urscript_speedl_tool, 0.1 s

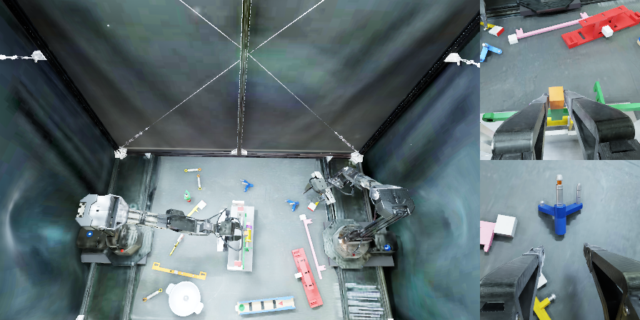R 331 1194 412, -67 71 -23, -37 -4 93, 38. L 45 1095 230, 90 44 -1, -5 9 -99, 13. Camera 1244, 2 89 45, 100 -2 0

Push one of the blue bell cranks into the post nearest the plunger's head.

speedl(in_tool([0.000, 0.000, 0.000, 0.00, 0.00, 0.00]), a=5) # right
rq_move(103) # right
speedl(in_tool([-0.044, 0.000, 0.010, 0.01, 0.07, 0.00]), a=5) # left
rq_move(255) # left
